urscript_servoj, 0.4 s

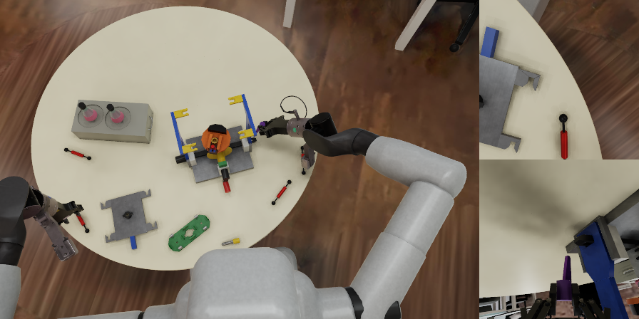R joints 97 40 -131 -83 -72 -13 -10, 548 -122 91, 43 55 -71, -62 76 21, 17. L joints 1 84 10 -90 23 -57 -70, 323 501 83, 1 0 -100, -48 87 -1, 33. Camera 63 -4 1176, 33 -2 -94, -11 -99 -2
servoj([1.7011, 0.7028, -2.2797, -1.4485, -1.2588, -0.2320, -0.1688]) # right
rq_move(193) # right
servoj([0.0131, 1.4579, 0.1697, -1.5755, 0.4023, -0.9935, -1.2236]) # left
rq_move(137) # left

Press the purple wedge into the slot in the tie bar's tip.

servoj([1.7360, 0.6754, -2.3416, -1.4622, -1.4662, -0.1391, -0.3025]) # right
rq_move(255) # right
rq_move(141) # left
